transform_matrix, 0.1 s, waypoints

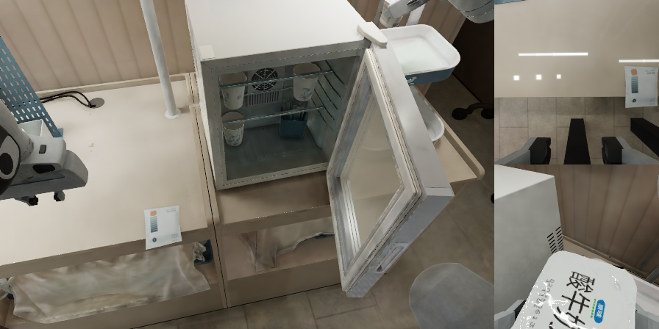R 731 -537 426, 57 37 -74, 55 -84 0, 57. L 449 334 251, 0 0 -100, 0 -100 0, 39. Camera -3 0 833, 61 -13 -78, -20 -98 0
right matrix: 0.614 0.550 0.567 0.731 0.405 -0.835 0.372 -0.537 0.678 0.001 -0.735 0.426; gripper: 0.057
left matrix: 1.000 0.004 0.001 0.449 0.004 -1.000 0.003 0.334 0.001 -0.003 -1.000 0.251; gripper: 0.039

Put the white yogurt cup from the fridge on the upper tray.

right matrix: 0.674 0.433 0.598 0.772 0.319 -0.901 0.293 -0.564 0.666 -0.007 -0.746 0.375; gripper: 0.052
left matrix: 1.000 0.017 -0.004 0.450 0.017 -1.000 0.005 0.333 -0.004 -0.005 -1.000 0.251; gripper: 0.040
